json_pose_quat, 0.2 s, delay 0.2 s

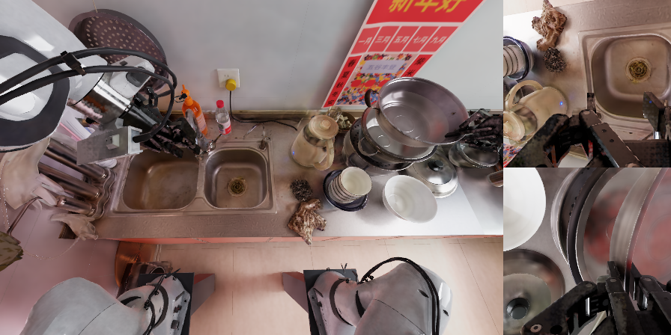R 455 -640 330, 35 26 -90, 74 51 44, 14. L 361 147 418, -5 -43 -90, 7 90 -44, 51. Camera 131 4 825, 42 -2 -91, -2 -100 2
{"right": {"position": [0.455, -0.640, 0.330], "rotation": [0.097, 0.451, 0.864, 0.201], "gripper": 0.014}, "left": {"position": [0.361, 0.147, 0.418], "rotation": [0.014, -0.040, -0.974, 0.224], "gripper": 0.051}}

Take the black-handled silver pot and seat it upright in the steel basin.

{"right": {"position": [0.455, -0.642, 0.327], "rotation": [0.100, 0.451, 0.864, 0.202], "gripper": 0.000}, "left": {"position": [0.361, 0.149, 0.418], "rotation": [0.015, -0.039, -0.974, 0.222], "gripper": 0.050}}
